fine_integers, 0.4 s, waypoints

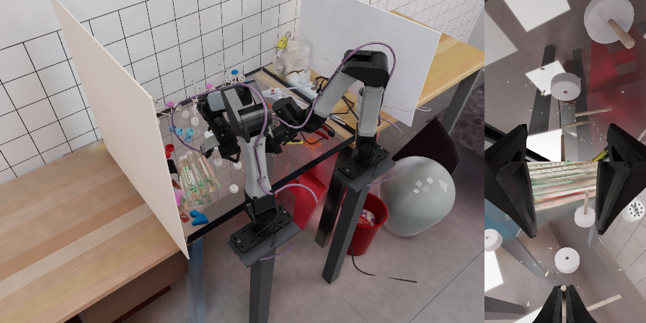R 251 65 70, 36 74 -56, 89 -46 -4, 3. L 284 125 67, -13 -29 -95, 90 -43 0, 56. Camera -520 706 1072, 55 -42 -73, -61 -79 0
25114,6500,7024,-20604,-12284,-10608,256,28370,12548,6652,24785,15706,-4083,5578

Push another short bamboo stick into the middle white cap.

25321,6770,8674,-19324,-12245,-11725,0,27986,11927,4832,24698,15762,-4476,5646
